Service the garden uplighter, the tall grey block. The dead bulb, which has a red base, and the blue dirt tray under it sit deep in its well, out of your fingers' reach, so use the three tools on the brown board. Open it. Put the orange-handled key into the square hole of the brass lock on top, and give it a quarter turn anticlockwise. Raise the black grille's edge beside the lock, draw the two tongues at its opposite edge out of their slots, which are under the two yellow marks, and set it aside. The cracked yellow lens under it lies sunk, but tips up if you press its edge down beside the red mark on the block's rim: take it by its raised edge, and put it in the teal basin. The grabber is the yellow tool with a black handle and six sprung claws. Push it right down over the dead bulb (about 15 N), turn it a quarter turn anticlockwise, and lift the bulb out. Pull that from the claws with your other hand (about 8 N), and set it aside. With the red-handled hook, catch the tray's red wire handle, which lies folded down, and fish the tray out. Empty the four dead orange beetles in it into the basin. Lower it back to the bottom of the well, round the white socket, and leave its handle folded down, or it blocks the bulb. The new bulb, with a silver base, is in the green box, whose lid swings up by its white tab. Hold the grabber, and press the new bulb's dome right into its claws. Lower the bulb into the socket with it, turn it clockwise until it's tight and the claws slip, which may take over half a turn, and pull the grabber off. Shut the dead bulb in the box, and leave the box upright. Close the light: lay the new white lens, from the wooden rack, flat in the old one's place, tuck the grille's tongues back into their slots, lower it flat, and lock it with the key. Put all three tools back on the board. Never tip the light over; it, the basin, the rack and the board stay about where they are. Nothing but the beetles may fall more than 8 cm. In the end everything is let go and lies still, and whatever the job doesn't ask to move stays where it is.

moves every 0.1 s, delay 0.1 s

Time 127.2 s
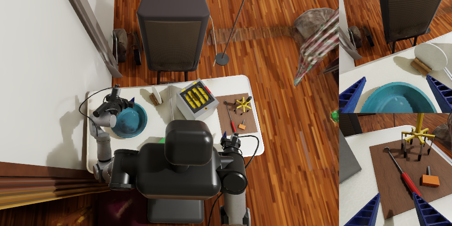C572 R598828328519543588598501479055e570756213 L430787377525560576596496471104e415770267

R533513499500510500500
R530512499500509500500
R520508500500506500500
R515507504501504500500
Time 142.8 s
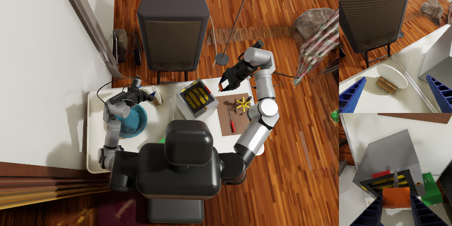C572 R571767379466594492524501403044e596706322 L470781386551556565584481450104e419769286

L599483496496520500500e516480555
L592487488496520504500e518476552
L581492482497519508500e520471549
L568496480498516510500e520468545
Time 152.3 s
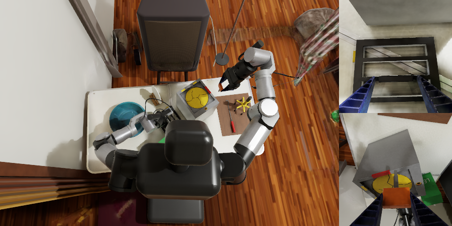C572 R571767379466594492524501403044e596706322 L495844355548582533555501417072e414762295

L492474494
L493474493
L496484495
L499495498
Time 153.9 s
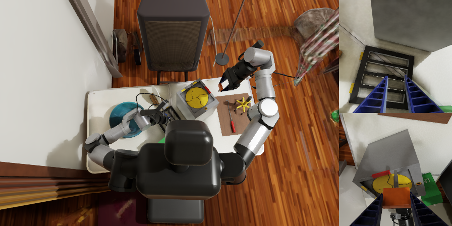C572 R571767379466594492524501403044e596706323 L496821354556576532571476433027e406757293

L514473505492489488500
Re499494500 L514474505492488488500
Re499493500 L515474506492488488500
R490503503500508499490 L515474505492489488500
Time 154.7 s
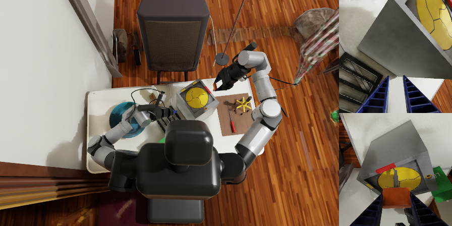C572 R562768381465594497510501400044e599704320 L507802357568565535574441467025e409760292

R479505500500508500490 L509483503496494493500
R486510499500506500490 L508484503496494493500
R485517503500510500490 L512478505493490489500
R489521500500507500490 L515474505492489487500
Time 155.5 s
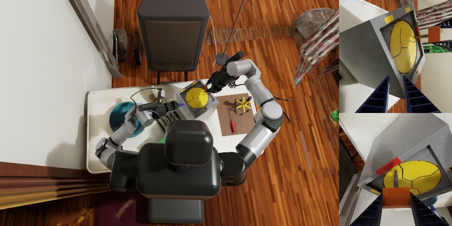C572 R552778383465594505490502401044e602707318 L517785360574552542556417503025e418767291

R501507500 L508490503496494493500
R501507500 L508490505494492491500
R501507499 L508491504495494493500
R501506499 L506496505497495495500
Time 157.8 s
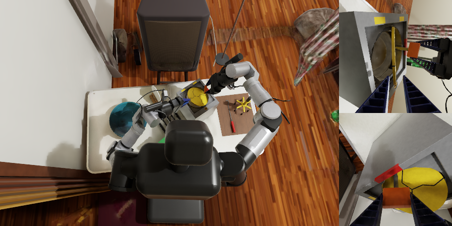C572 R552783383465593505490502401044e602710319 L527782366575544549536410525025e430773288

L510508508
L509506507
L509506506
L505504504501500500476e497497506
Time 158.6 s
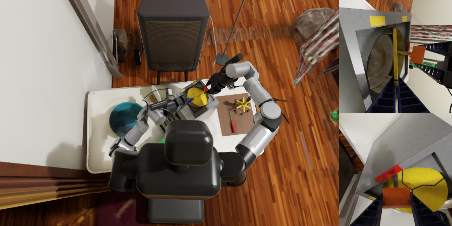C572 R552783383465593505490502401044e602709319 L532786370575544549536410525005e434773292

hold
R499490499 L498499500
R499479499 L496498499
R500471501 L491493495
R500468504501501501490 L487489491
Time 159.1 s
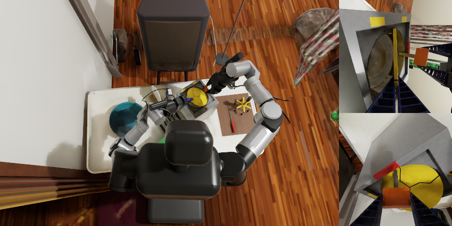C572 R552778382465594504490501400044e602707318 L531785369575544549537410525005e432773291

R505469505501503501490 L486484490
R510469506501504501490 L486481490
R508480505501503500490 L489482493
R501490504 L493487496
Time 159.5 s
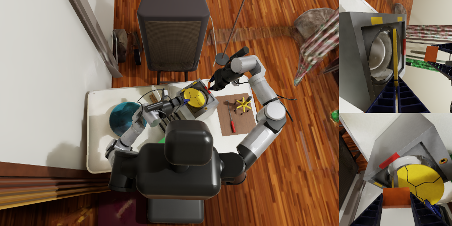C572 R555769383465594506486501401044e603703317 L525779365575544549537410525005e428772290

R499495501 L496490497
R499495501 L497492498
R499495502 L497492498
R499496502 L497493498
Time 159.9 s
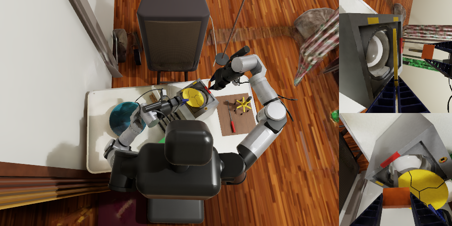C572 R555768383466594506486501401044e603703317 L524776364575544549537410525005e427771290

R500496502 L497493498
R500496502 L497493499
R499496502 L498494499
R499496502 L499496499
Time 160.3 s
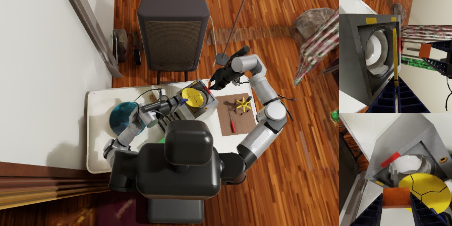C572 R555768383466594506486501401044e603703317 L523774364575544549537410525005e426771291

R499496502 L499498500
R499496502
R499496502
R500496501
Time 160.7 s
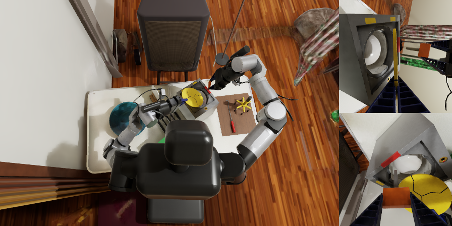C572 R555768383466594506486501401044e603703317 L523773364575544549537410525005e426771291

R500497501
hold
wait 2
R505496500504495498490
R510493500508489495490
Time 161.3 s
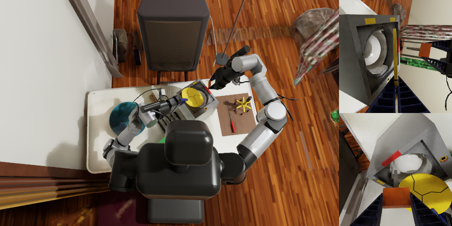C572 R556767383467594507489504401044e604702316 L523773364575544549537410525005e426771291

R517504499510487493490
R523516498510487493490
R526526494508488493490 L486496498
R524528492507490494490 L472492496
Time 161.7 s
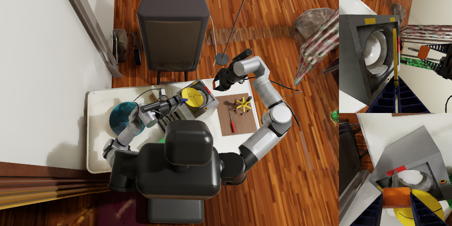C572 R563770383474595515507517402044e608702313 L522773363575544549536410525005e424770290

R520526492506492495490 L469492498
R520526491506492495490 L470495496
R520528489506491495490 L467499493
R521530488506492495490 L464501493
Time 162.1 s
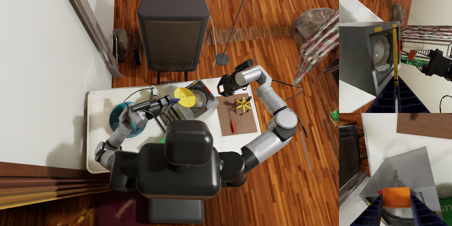C572 R572781380479595522521526406044e613703307 L509770362576544549536410524005e415767286

R513519491503495497490 L477501496
R512519489503495496490 L477503496
R516524489506493495490 L471504492500500501496
R520531483505492494490e513509482 L463507493
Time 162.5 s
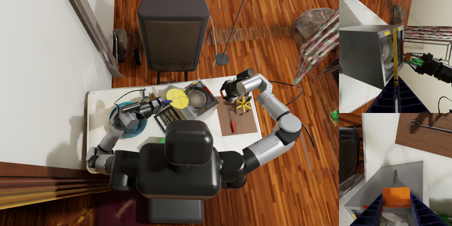C572 R579789377484595527531531410044e617705301 L498770360576544549537410524005e407763280

R511519488503495497490e508507489 L478504495
R509517489504495497490 L477508496498499501496
R514521488506493495490 L471511493
R517529480505492494490 L464514494498499502496
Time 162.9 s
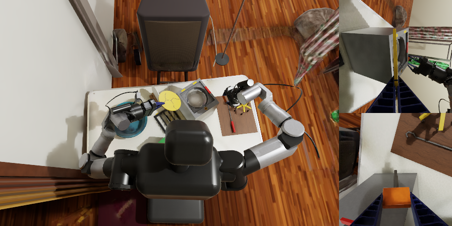C572 R585798373488594533542535416044e621706296 L487772358575545548538410524005e401759272

R510517487503495497490 L477510496
R509516486503495497490 L478512496
R513519486506493494490 L473516493499499501496
R516525478505493494490 L466520494498498502496
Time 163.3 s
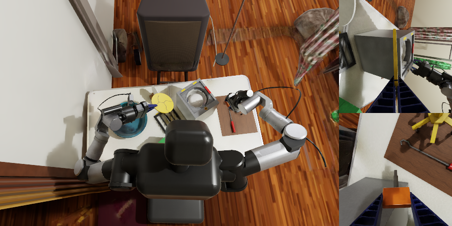C572 R590805368492592539552538423044e623706291 L477776356575546548539411524005e398756265

R508515485503495497490 L479513496
R509514485503495496490 L479515496498499501496
R512516486506493495490 L474519494498500501496
R515522479505493494490 L468523494497498502496
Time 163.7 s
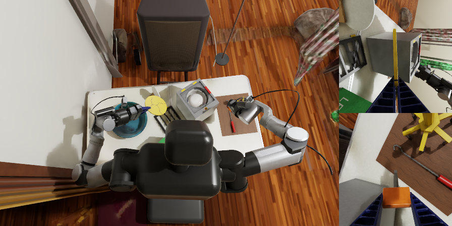C572 R595812363495589546562539432044e625707286 L467782354574548548541412525005e397755260

R509514485502496496490 L480514496
R508512485502496496490 L481514495
R513513487506494494490 L475519494
R514517481506494494490 L469524493497499501496
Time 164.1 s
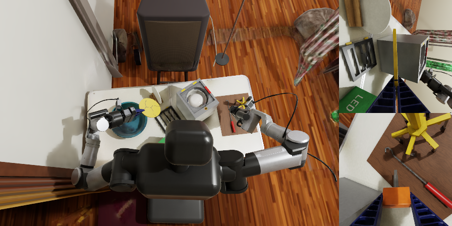C572 R600818357499586551570537439044e626708282 L457788353572550548542413526005e397754257

R508511487503496497490 L481515495
R508510488503496497490 L481514495
R513509490506494494490 L475518494499500501496
R516514483505494493490 L469523493
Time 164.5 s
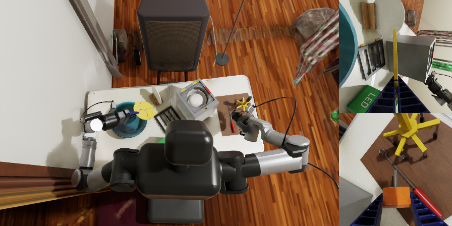C572 R605822353501581558577536448044e628710278 L447795351572552547544414527005e397754255

R509509489503496496490 L481514495
R510509490503497496490 L481515495498498500496
R513509491506495494490 L476519493
R517513486506495493490e502516478 L470522492498499501496
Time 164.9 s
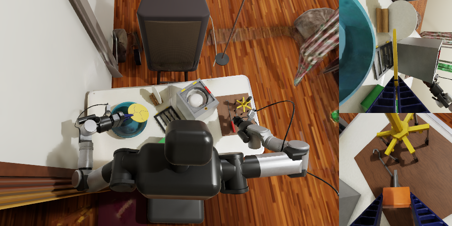C572 R610825349503577564584533457044e628714273 L438802349571553547545415528005e397755255

R512508491503497496490e501511484 L481513496
R512507492504498496490 L482513496
R514507495507495493490 L476519494499500500496
R518511489506495492490 L471523492
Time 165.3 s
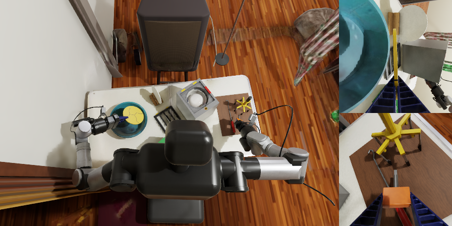C572 R615828346505571570589528465044e628719266 L429809347570554547546416529005e397755257

R512506493503497495490 L482514495498499500496
R511507494503498495490 L484516496
R513507497506496493490 L480523494498500501496
R517510493507496493490 L477529492497500501496
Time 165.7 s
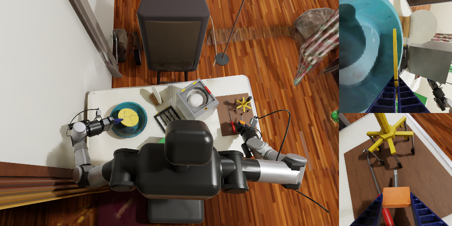C572 R620832344507564577594520474044e627725260 L418817346569556546547417530005e398756262

R512506495504498496490 L486518495
R513509495505497493490 L495515497
R515510499510493489490 L500519497
R516516494510494488490 L503521497
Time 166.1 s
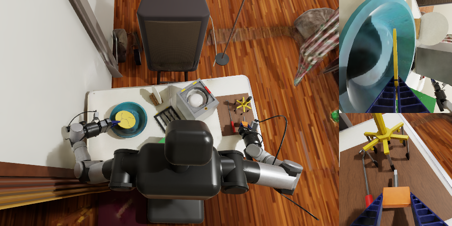C572 R625834344508556583597513482044e624732255 L414824345568557546548418531005e398757266

R515515496510494487490 L504518498
R508516498507496492490 L503510498499500500514
R505516498503498496490 L502504498499500500510
R502514500 L501502498499500500506
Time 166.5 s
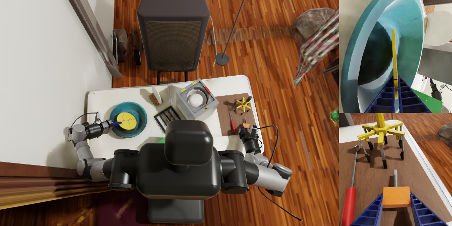C572 R629840342509544589600500490044e619743253 L415829345568557546548418531011e400758269

R501514500 L501502498
R499508500500500500514 L498498495
R499503499500500499512 L494495492
R500500500500500500509 L491493491
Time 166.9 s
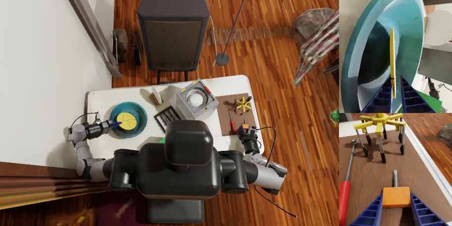C572 R629844342509544589600499491053e617747254 L414828344568557545548418532015e399758268

L491492492
R499491490 L490483491
R498482481 L490474491
R498479476 L489469490
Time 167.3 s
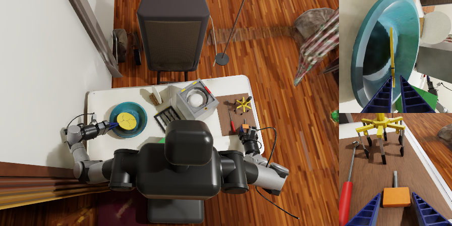C572 R629841340509544590600499491054e618745253 L410822341568557545547418532015e397755265

R497478477 L490467489
R497487486 L494481493
R500500500 L500500500500500500500
R500500500 L500500500500500500500
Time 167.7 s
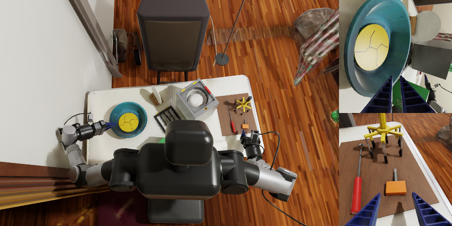C572 R629835334509544589600499490054e621737248 L409814339569556545546417532015e395752261

R499499497 L499507501
R499500496 L500507500
L501504499
L500502498
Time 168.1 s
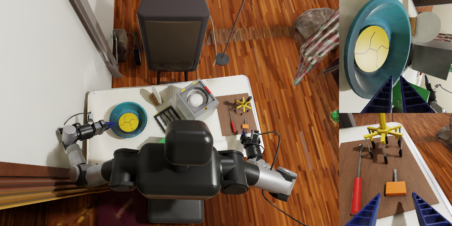C572 R629834333509544589600500491054e622736248 L409815340569556546547417532015e395752262

L501503498
L501503498
R497487505495503497494 L501502498
R496476511490507495494 L501502498
R490479512494504499500 L500502498
R487482516494502500500 L500502498
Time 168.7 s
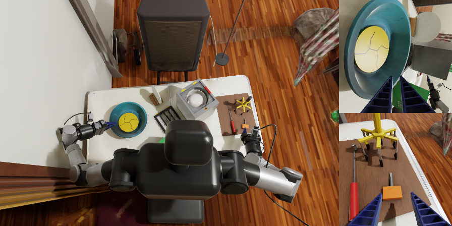C572 R629829336517551585599493485049e624730248 L409815340569556546547417532015e395752262

R491488513493502499500 L501502498
R485480524493502499500 L501502497
R489487515492503499500 L501502497
R486479524492501499500 L501502498
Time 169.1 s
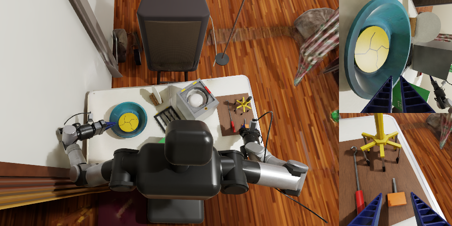C572 R626824341522560577598490481049e627723256 L409815340569556546547417532015e395752262

R490487515492501499500 L501502498
R487479526493501499500 L501502498
R491489514492502500500 L501502498
R490476526493500500500 L501502498
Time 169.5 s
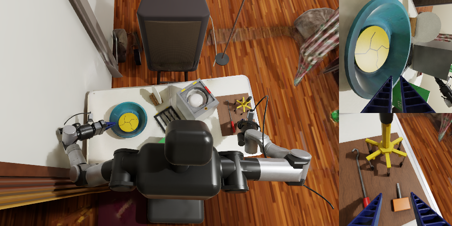C572 R623818348525570567597486479049e629716266 L409815340569556546547417532015e395752262

R495486513492500500500 L501502498
R493475527493500500500
R494486514492501500500
R498471527494499501500
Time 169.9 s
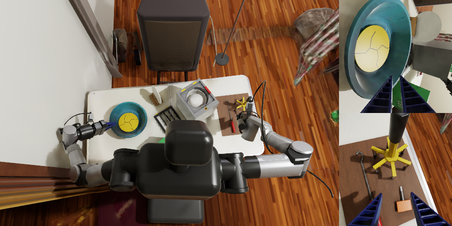C572 R621811355525578557597484480049e628711274 L409815340569556545547417532015e395753262

R500482514493499502500
R502469527493500501500
R504467525486498505500
R508455537489496508500
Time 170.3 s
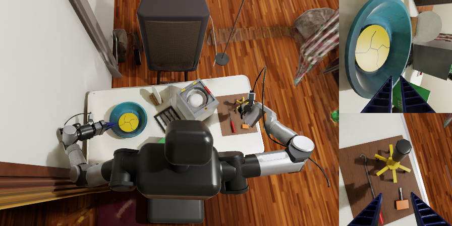C572 R620802361520587544598485485049e627708279 L409816340569557545547418532015e395753262

R510474526494498507500
R504493516499499505500
R502503506498499503500
R502502507499499503500
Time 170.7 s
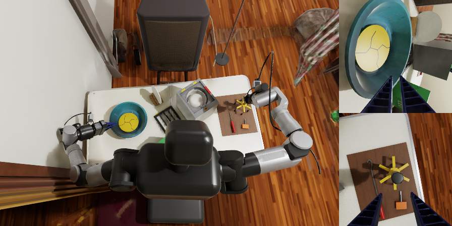C572 R623794369510592537599493491049e626708285 L409816340569557545547418532015e395753262

R501501508499499504500
R501502507499499504500
R501500506
R501500503
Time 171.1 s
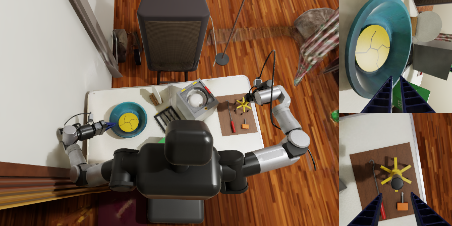C572 R624795371505593535600497493049e625710287 L409816340569557545547418532015e395753262

R499499502
R499499502
R499499502e500505500
R499499502
R499501500
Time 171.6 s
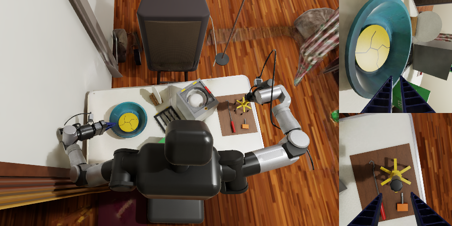C572 R624795372505593535600497493049e625711288 L409816340569557545547418532015e395753262

hold
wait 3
R500512505
R501524509
R501524508
